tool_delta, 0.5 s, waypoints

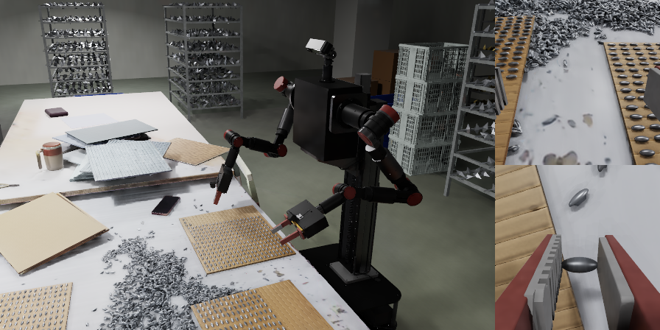R -143 835 1813, -34 94 -8, -10 5 99, 18. L 110 746 1333, -86 42 -30, -35 -3 94, 70. Camera 888, 0 34 94, 100 0 0

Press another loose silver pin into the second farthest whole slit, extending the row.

R594425534510537473497 L498500500
